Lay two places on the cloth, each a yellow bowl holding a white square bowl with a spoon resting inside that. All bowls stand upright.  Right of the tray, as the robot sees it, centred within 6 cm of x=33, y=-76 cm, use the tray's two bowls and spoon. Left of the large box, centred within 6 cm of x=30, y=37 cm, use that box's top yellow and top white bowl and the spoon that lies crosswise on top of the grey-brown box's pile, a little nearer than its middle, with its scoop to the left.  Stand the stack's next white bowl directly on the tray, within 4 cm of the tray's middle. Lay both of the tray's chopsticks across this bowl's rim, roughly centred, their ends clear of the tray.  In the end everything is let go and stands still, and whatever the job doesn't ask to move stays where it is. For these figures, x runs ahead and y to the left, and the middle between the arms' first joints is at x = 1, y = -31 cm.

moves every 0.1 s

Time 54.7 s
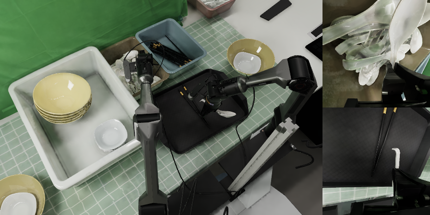C560 R557755393514595526567472568003 L483758446495586550487450585013

R502496501
R501498501
hold
hold
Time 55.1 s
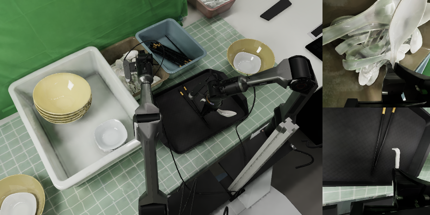C560 R557754394514595527567471568003 L483758446495586550487450585013

hold
R503499504500503501498 L500496500
R505498507501505501498 L501492500
R512496514501510503498 L502483498501500500490
R518495520502514505498 L504475497
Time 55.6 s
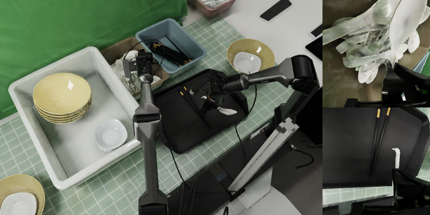C560 R559753397513596526572473564003 L483756446495587550487450586013

R524494527503519506498 L504466494503500500490
R526494530503522507498 L505456492504500499490
R526494533504523508498 L501454488504498499490
R526494534505523508498 L497457484503497498490
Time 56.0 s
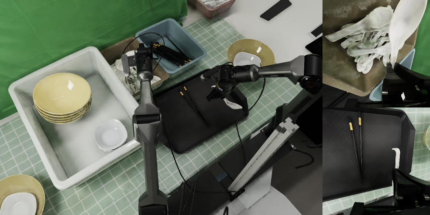C560 R567750406513596525588477543003 L483743444494584553487447583013

R525493534506522508498 L490463479501495497490
R525493534506522507498 L484468475500494496490
R525493535506522507498 L478474472499492496490
R525493535507522507498 L476477469499491495490
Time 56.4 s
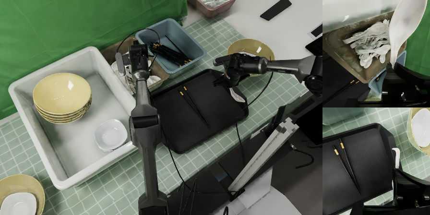C560 R574747415512596526596482520003 L479733438494584553482446582013

R526493535507522507498 L475482468499490495490
R526493535508522506498 L474486467498489494490
R526493535508521506498 L473489467499489494490
R525492536508521506498 L473491467499489494490
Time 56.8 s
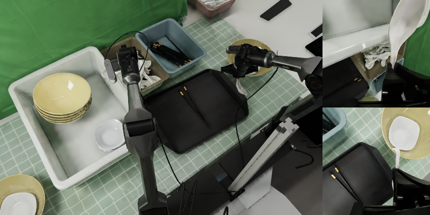C560 R583745426514595529599488493003 L470728427492586550471450582013

R524490537509520506498 L473494467500488495490
R523489538510519505498 L473495467501488495490
R523490539510519505498 L473495468502488495490
R524492540510518504498 L472495468502488495490
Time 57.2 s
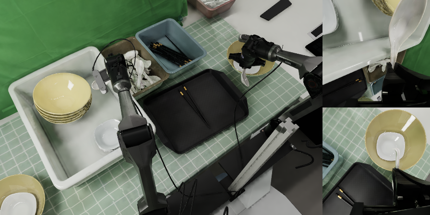C560 R591741437516593534595495469003 L460727416491588547459453578013

R525496540510518504498 L472495468502487495490
R525498540510517503498 L472496467502487494490
R524500540510516503498 L473496467502486494490
R524502539510515503498 L473496467502486495490
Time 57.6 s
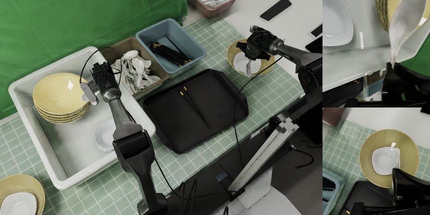C560 R600740450520590539585504447003 L449726403489588546444456571013

R523508538510514503498 L473496467502486495490
R522514536510513502498 L473497468502486495490
R519522533509511502498 L473497468502486495490
R516528530508509501498 L473497467502486495490
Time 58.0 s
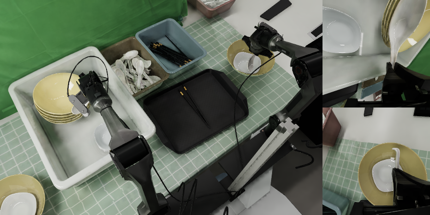C560 R607744461525586544575512434003 L439725393486588545433458561013

R512531523506506501498 L473497467502485495490
R510533516504504501498 L473498466502485495490
R505529510 L474498466502485494490
R502525506 L475499465502485494490
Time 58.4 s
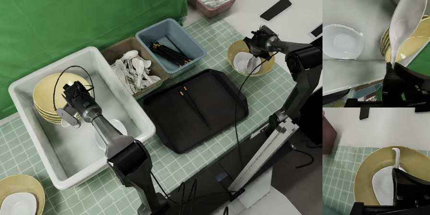C560 R611753466527585546570515430003 L429724382483588544422460549013

R500521503 L476499465502485494490
R499519501 L476500465501485494490
R499516500 L476499465501485494490
R499515499 L477499465502484494490
